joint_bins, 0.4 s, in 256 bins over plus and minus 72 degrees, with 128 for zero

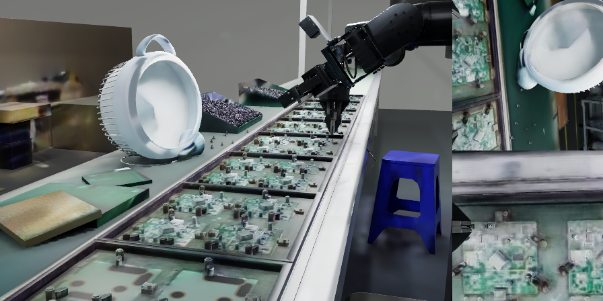R joints 1 -31 69 -122 72 72 81, 178 -101 35, 0 6 -100, 100 -2 0, 2. L joints 57 10 4 -143 6 31 -2, 259 238 135, 81 -9 -59, -12 -99 -2, 107. Camera 46 1402 273, 28 -94 -20, -96 -29 0

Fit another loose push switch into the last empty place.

130 129 126 129 128 126 127 0 128 128 128 128 128 128 128 255
